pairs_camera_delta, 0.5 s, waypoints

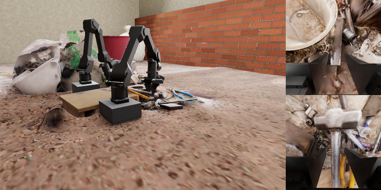R 51 -12 1173, -4 100 7, 43 8 -90, 47. L -219 -49 1426, 33 89 32, 9 31 -95, 44. Camera 480, 0 -96 -27

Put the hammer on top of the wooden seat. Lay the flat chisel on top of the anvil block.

R: position x=+0 y=+10 z=+2 rotation rx=+0.1 ry=+0.1 rz=+0.1 grip=+1 | L: position x=+3 y=+8 z=+3 rotation rx=+0.1 ry=+0.2 rz=+0.0 grip=+1
